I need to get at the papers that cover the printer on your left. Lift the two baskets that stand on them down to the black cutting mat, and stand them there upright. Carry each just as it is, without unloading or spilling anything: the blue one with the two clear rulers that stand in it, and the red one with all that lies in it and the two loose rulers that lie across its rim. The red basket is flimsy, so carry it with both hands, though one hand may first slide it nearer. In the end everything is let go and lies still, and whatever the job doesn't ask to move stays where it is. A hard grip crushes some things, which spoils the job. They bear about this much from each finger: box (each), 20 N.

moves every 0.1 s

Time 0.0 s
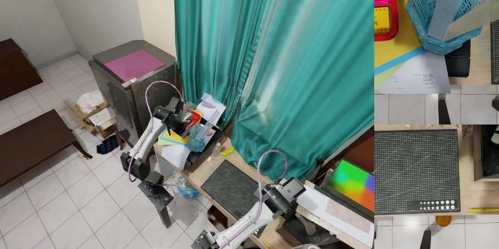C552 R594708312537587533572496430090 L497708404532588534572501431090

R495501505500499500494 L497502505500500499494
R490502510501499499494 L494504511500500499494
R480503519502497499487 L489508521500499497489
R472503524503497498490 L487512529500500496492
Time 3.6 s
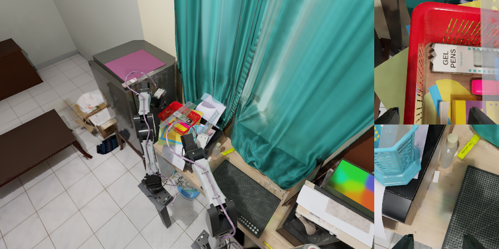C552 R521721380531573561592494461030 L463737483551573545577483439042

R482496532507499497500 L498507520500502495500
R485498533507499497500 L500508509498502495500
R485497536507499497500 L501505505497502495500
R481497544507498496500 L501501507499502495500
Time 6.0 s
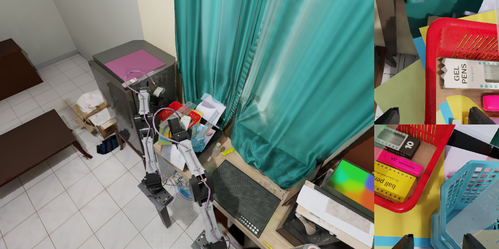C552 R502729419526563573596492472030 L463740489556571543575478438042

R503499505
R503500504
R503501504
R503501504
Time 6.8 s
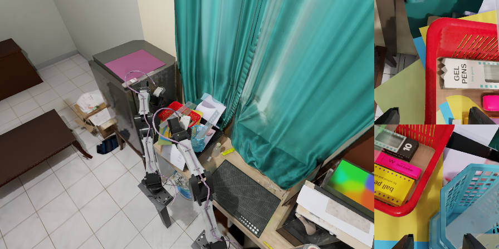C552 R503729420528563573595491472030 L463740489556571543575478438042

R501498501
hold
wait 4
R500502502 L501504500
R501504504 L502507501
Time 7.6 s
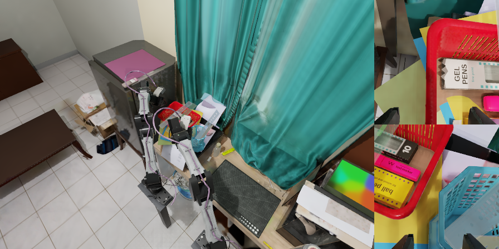C552 R503729420528562573595491471030 L463740489556571543575478438042

R504510510 L506519501
R507516516 L509528501
R508522519 L512532502
R508525520499500501500 L513525505
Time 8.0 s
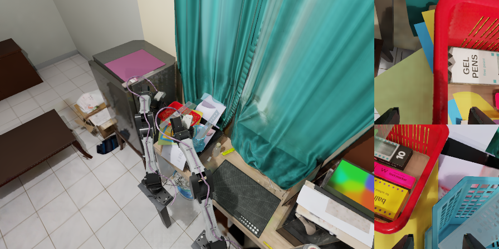C552 R507732425530561573595490469030 L463751489556572541576475440042

R504521517 L514517507504500501500
R501516515 L513514506504500501500
R497510510500498502500 L510506505504500501500
R496506506500497502500 L507502503
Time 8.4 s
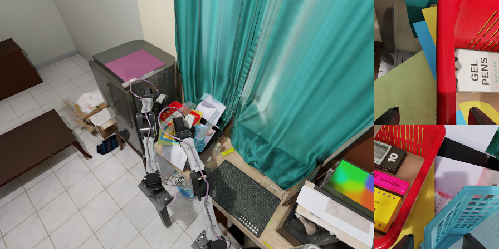C552 R509736429531561573594490468030 L466757491556571542576477439042

R495505503500497502500 L506499501502500501495
R495505502499497502500 L506498499501500501495
R495506501499498502492 L506499497500500501493
R496507500498498501492 L506499496499500501495
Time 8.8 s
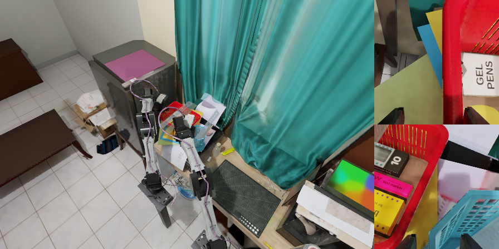C552 R509736430530560574594491468027 L465757492555571544576478439036

R497507500498498501492 L507498496499500500493
R498507500 L507498497499500500495
R499507500498499500495 L506498497500500500493
R500506500 L503495498501500501495
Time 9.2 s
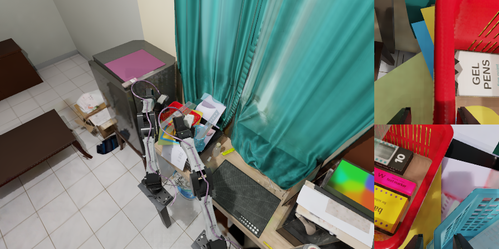C552 R508737430528561574595492470017 L467759491556572542576477439026

R500505501499500500494 L501493499501500501492
R501502500500500500495 L499489502502500500495
R501498500500500500486 L499489502503500500477
R501496500501501500488 L500492502502500500480
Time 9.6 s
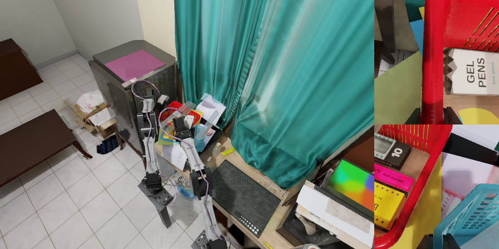C552 R508739430528562573595492470005 L467759490555572543576478439011

R500496500 L500494502501500500490
R500496500 L500495501501501499490
R500496500 L500495501501500499490
R501493498 L500496501
R501490496 L500496501
R501486494 L500496501
R501483492 L501496501
R501480491 L501496501
R502478489 L501496501
R502476488 L501497501
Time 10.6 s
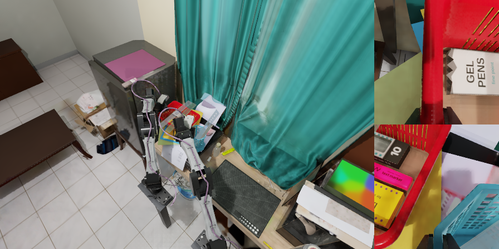C552 R508739430528563573595491470005 L467758491555572543576478439011

R502473487 L501497500
R502471487 L502498500
R501470488 L501498500
R501470490 L501499500
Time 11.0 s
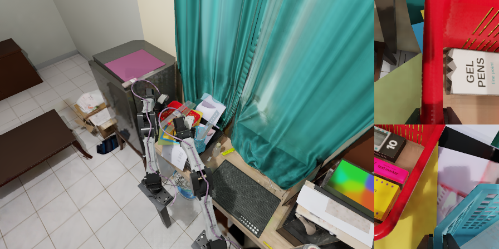C552 R508739428529564571595490471005 L467758491555572543576478439010

R500470492504500501496
R501470493504500501496 L502499500
R500470493505500501496 L502499500
R500470494505500501496
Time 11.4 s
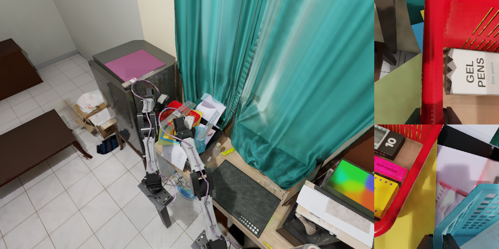C552 R509739427529565570595489471005 L467758491555572543576478439010

R499470494505500501496
R500472496505500501496
R500480498504501501496
R501491499
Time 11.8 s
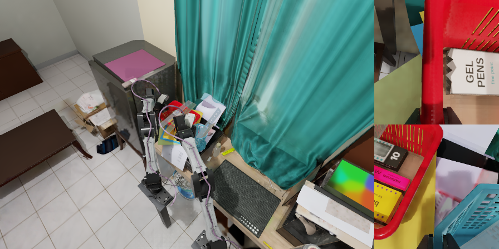C552 R509731426528562573595492470005 L467758491555571543576478439010

R500502500
R500506501
R500506501
R500506501
R500505501
R500505501
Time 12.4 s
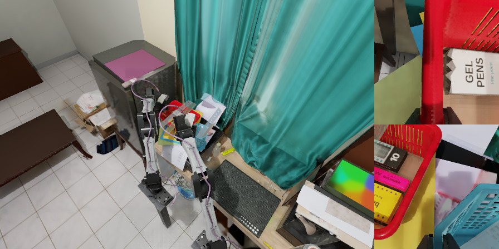C552 R509730426529562573595492469005 L467757491555571543576478439010

R499505501
R499505501
R499505502
R500505502
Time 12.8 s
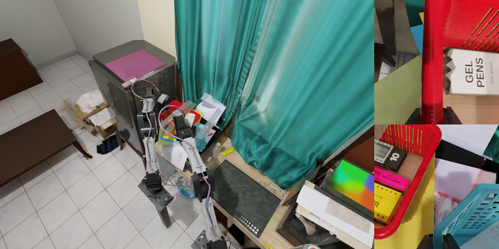C552 R509730426529561573595492469005 L467757491555571543576478439010

R500505502
R500505501
R500504501
R500502501
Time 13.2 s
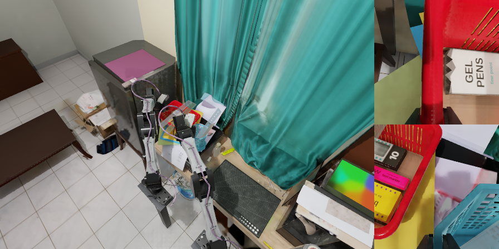C552 R509731426529562573595492469005 L467757491555571543576478439010

hold
hold
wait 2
R504500497
R507500493 L500502500
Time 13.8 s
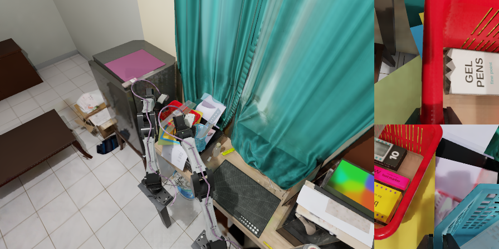C552 R509733426529562572595491469005 L467757491555571543576478439010

R518500484 L501503499
R527489475 L501503498
R535470472506500502496 L502503497
R540470472506500502496 L503504495
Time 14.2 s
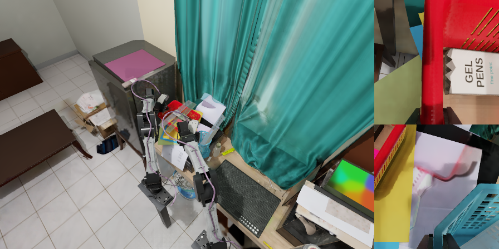C552 R517738417532566568594487468005 L467757490555571544576478439010

R537472475507499502496 L504504495
R532476475507498502496 L506504493
R530478474507497502496 L508504492
R530479474507497503496 L510504491
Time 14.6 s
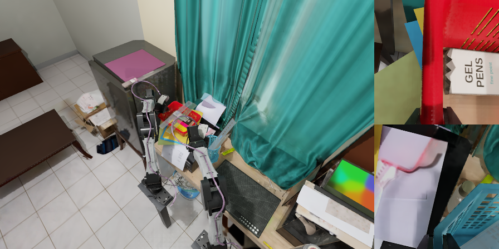C552 R529737408534565568593487466005 L468757488556571544576477439010

R520479483507496503496 L509504494
R521480484507496502496 L508504495
R522484483506496502496 L507504494
R528490475505496502496 L508505491
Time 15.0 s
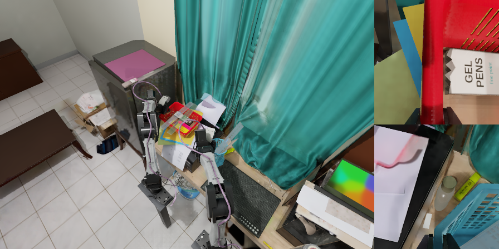C552 R538736401534565568593488465005 L471757486556570544576477439010

R522487482505497502496 L507504493
R522487482506497501496 L507504494
R521488483506496501496 L507504494
R527493477505495501496 L507505491
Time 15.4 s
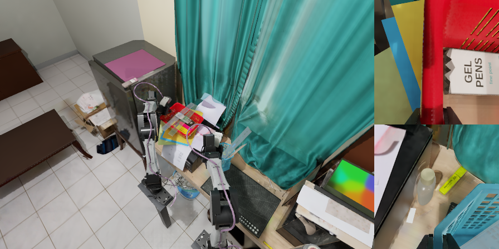C552 R545737396534565568593489464005 L473757484557570543575477438010

R522491483505496501496 L506506493
R522491484506496501496 L506505494
R521493484507495501496 L506506494
R525498479506495501496 L506506492
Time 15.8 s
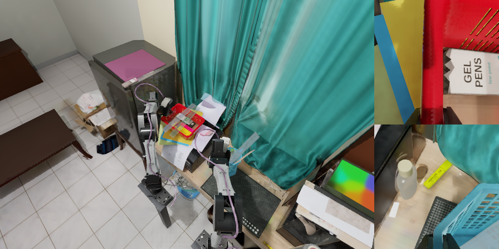C552 R556740388535566567592489463005 L475756481557570543575477438010

R531500478506496501496 L507507491
R531500481506496500496 L507506491
R527500484507495500496 L507506492
R526501485507494500496 L507507492
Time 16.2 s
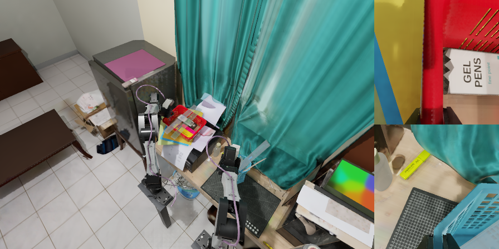C552 R569746380536567565591489460005 L478756477557570543575476438010

R527502484507494499496 L507507492
R526501485507494499496 L506507492
R526500486508494499496 L506507492
R526500487508494499496 L506507492
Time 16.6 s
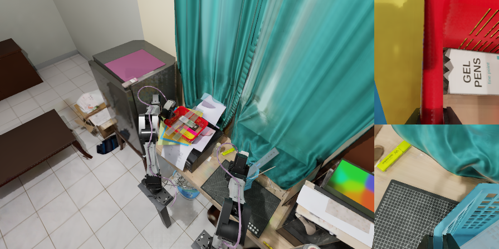C552 R580752373537567564591490459005 L480756474558570543575476438010

R524499488508494498496 L506508492
R524500488508494498496 L506508492
R524503488507493498496 L506508492
R523505488507493498496 L505508493
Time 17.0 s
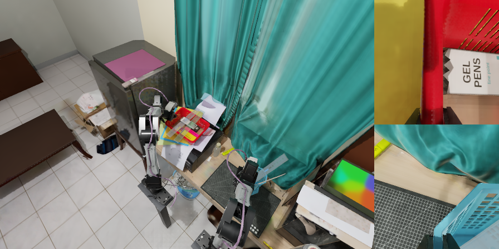C552 R590755367538566565590490457005 L483756471558570543575476438010

R524509488506493498496 L504508495
R524514488505493498496 L503508496
R521515489504493499496 L501508497499498502490
R520518490504493499496 L501508498499498502490
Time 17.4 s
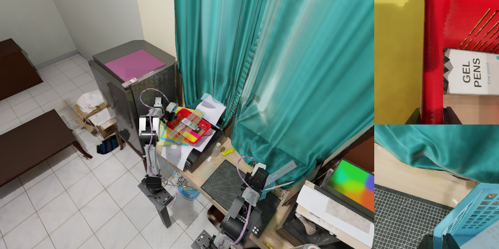C552 R602761360539565565589490456005 L484756469558570543575476438010

R519520491505493498496 L500508499499498502490
R514518494505492498496 L500508499500498503490
R512523495505493498496 L500507499500499503490
R509522499505492498496 L500507500500499503490
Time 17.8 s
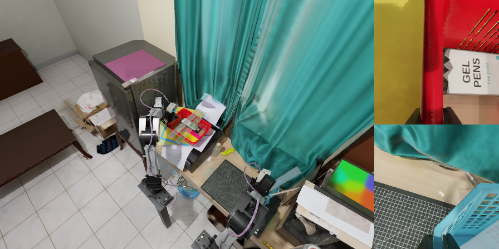C552 R609770356539566564589490456005 L485756468558569543575476438010

R505516502506493498496 L499508501500499503490
R503515502506493498496 L499508501499499503490
R502510503506493498496 L499508501499499503490
R502510503506494497496 L499508501500499503490
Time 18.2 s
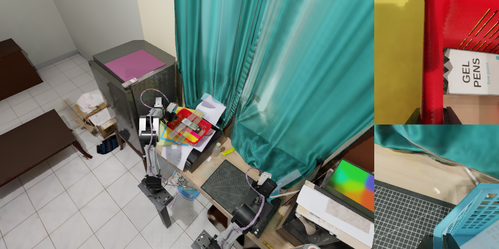C552 R612777356538566565590491457005 L485756468558570543575476439010

R500506502505494498496 L498508501
R498504503505494498496 L498507501
R496503503505494498496 L498506501
R496504503505494499496 L498505501
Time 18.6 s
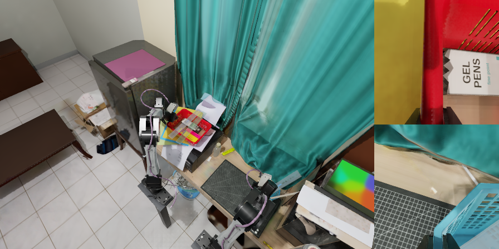C552 R613780356538565566590490457005 L485757468557570543576476440010

R495506502504495499496 L498505501
R495505502504495499496 L498504501
R494504502504495499496 L498504501
R494504501504495499496 L498503501
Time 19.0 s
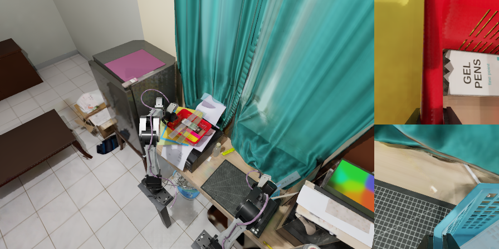C552 R614782356538565566590490458005 L485757468556570544576476440010

R493502501504495499496 L499503501
R493501501504495500496 L499503501
R492501500503495500496 L499503500
R492500500503495501496 L499502500
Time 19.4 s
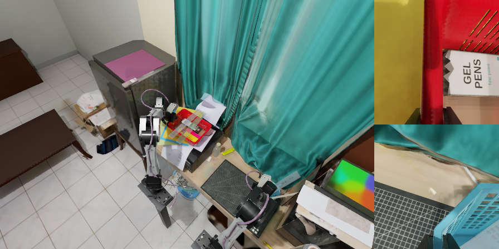C552 R614783356539564567590489458005 L485757469556570544576477440010

R492500499503495501496 L499502500
R492500500503495501496 L499502500
R492500500503496501496 L499502500
R493500501502497501496 L499502500
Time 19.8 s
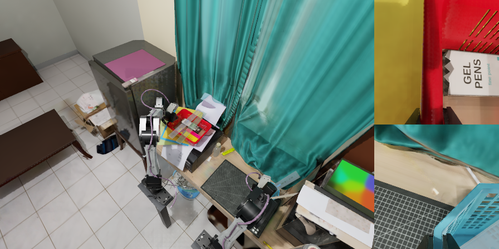C552 R613783356537562569591490460005 L485757469556570544576477439010

R495500501 L499502500
R496500501 L499502500
R497500501 L499502500
L499502500
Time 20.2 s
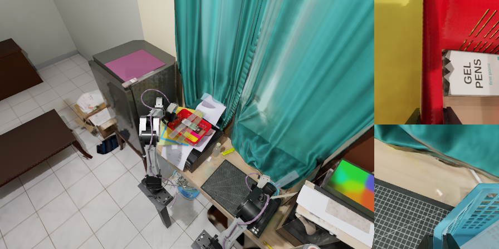C552 R613783356536562570592490461005 L485757469556570544576478438010

L500502500
hold
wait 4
R500501499500500501525
R500501499500500501525
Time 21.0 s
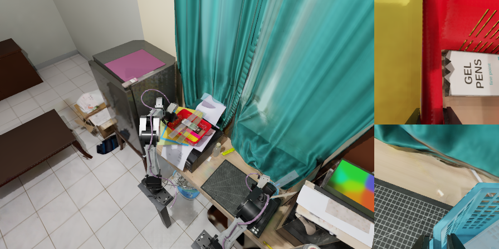C552 R612783356535562570592491462019 L485757469556570544576478438010

R500501499500500500518
hold
R501501498
R502500499
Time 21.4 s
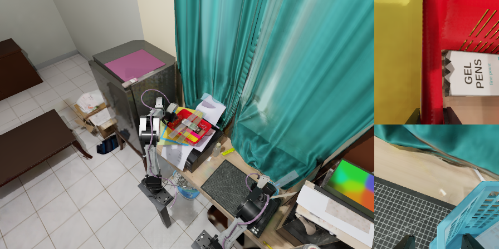C552 R612783356535562571592492462029 L485758469556570544576478438010

R500494496
R499489493
R491474487
R485459483
R476457494500502500500
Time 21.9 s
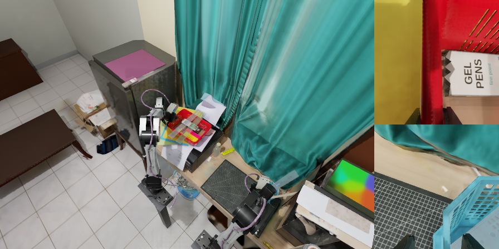C552 R609778353535562570592492461029 L485758469556570544576478438010

R471466506500502502500
R467481513498503505500
R464491514496504508513
R467490513496507507513
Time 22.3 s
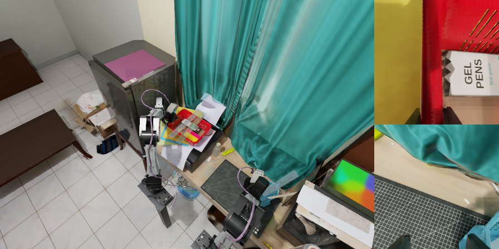C552 R597767359532561573593495463037 L485758469556570544576478438010

R470485515498508506507
R472481517499508505500
R475477519500509504500
R476474521500509504500
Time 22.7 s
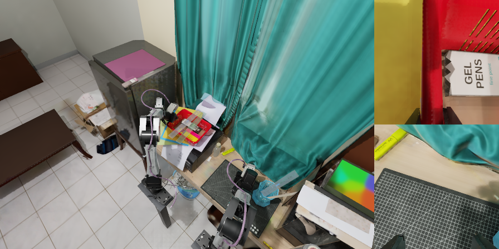C552 R584763365530564571592500461041 L485758469556570544576478438010

R487479514500508502500
R487479514500508502500
R484480514500509502500
R477475520501508502500
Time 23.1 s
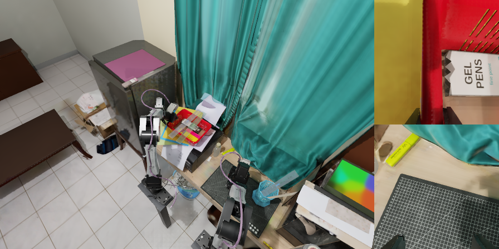C552 R577759371530566569591503458041 L485758469556570544576478439010

R482477516501506501500
R486477516501508501500
R485478517501508502500
R479476523501508502500
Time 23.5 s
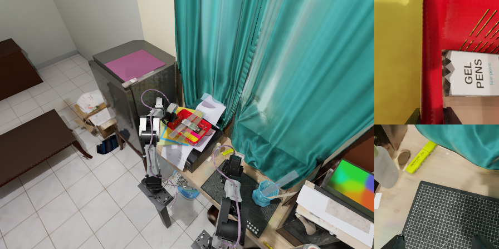C552 R568753377529565570590507456041 L485758469556571544576478439010

R483482519501506502500
R485489518499507502500
R485495519497508503500
R480492525497508503500
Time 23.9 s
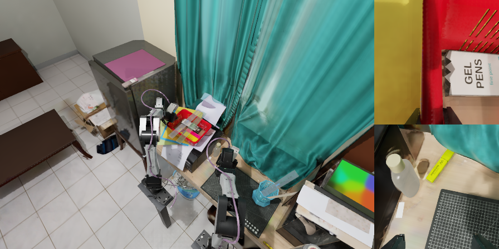C552 R561749385528565570588511454041 L485758469556571544576478439010

R484491521498507502500
R486491521498507501500
R486493522498508501500
R482493529498508502500
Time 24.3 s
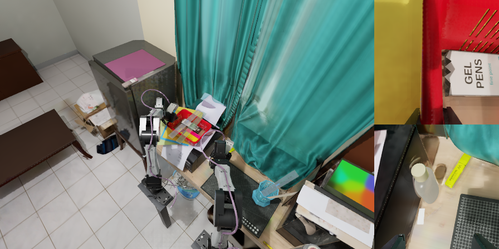C552 R553745394528566570586515452041 L485758469556571544576478439010

R485495521498506501500
R487495522498506501500
R488496523498507501500
R485495532498507501500
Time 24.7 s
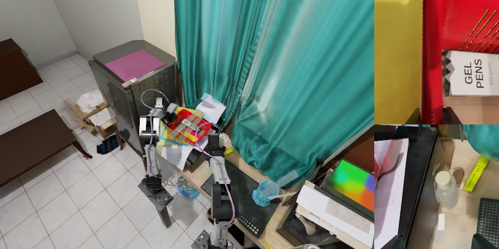C552 R547742403527567570584519450041 L485758469556571544576478439010

R488498522498506501500
R488499522498505501500
R489500524497506501500
R487498533498506501500
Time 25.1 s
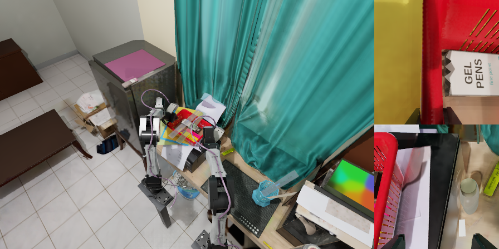C552 R541741413526567570582523448041 L485758469556571544576478439010

R490501523498506500500
R491504517497505499500
R495505514496505499500
R496503518497505499500
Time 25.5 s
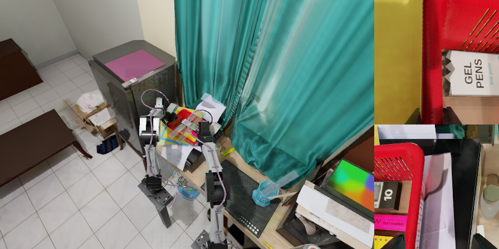C552 R536740421525568569581525446041 L485758469556571544576478439010

R496503515497505498500
R497505510497504498500
R498505507497504498500
R501506503497503497500
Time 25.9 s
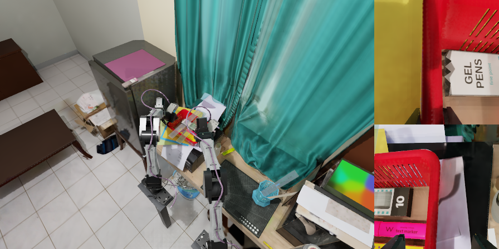C552 R534739425525568569579527445041 L485758469556571544576478439010

R502505504497503497500
R501505505497503497500
R500504507498503497500
R499505507498503497500
